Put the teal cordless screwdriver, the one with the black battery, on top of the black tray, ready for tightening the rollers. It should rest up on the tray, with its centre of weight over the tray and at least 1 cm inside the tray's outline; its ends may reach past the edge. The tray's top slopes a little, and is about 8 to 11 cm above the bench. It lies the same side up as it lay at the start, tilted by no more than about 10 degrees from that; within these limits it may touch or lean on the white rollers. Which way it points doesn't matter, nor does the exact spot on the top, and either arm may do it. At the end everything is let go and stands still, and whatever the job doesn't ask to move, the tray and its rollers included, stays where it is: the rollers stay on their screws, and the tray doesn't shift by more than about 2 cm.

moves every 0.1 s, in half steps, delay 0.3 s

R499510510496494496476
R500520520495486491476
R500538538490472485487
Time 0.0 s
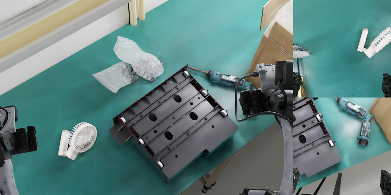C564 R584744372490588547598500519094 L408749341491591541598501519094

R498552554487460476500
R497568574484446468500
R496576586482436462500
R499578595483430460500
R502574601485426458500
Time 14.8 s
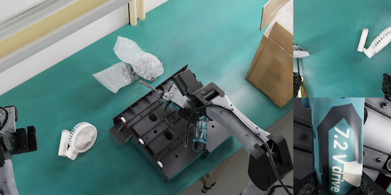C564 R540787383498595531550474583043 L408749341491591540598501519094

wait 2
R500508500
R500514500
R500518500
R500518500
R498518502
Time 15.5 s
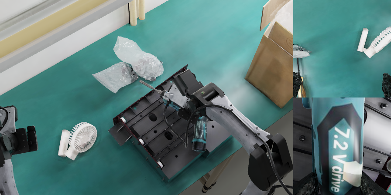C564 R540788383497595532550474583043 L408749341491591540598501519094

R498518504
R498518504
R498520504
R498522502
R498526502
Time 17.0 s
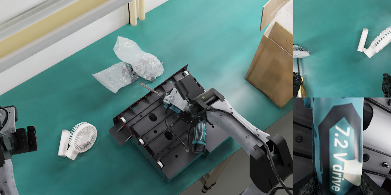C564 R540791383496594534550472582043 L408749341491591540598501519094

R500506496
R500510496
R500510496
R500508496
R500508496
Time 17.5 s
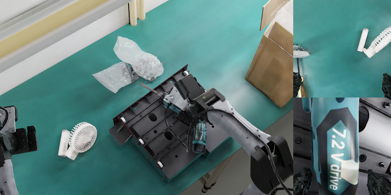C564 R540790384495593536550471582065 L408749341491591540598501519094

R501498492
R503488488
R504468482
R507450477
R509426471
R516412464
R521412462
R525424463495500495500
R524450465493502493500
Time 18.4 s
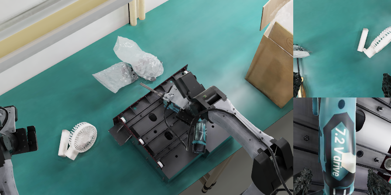C564 R539781382494593536550471582065 L408749341491591540598501519094

R524468469491500493500
R519484474491500493500
R516488480495500495500
R512492485
R512496487
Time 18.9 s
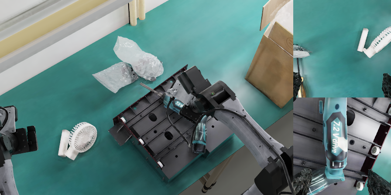C564 R541770379495593536550472582065 L408749341491591540598501519094

R509494489
R509494489
R507494491
R505494495
R502498498
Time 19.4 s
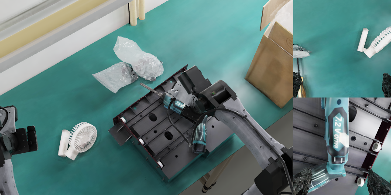C564 R541770378496594534550472582065 L408749341491591540598501519094

hold
hold
hold
hold
hold
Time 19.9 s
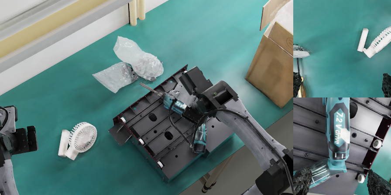C564 R542770377496594534550472582065 L408749341491591540598501519094

hold
hold
hold
hold
hold
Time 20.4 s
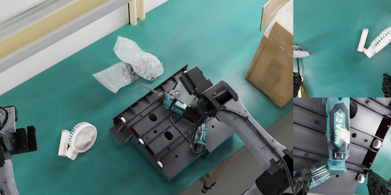C564 R542769377496594534550472582065 L408749341491591540598501519094

hold
hold
hold
hold
hold
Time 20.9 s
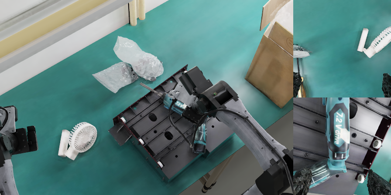C564 R542769377496594534550472582065 L408749341491591540598501519094

done
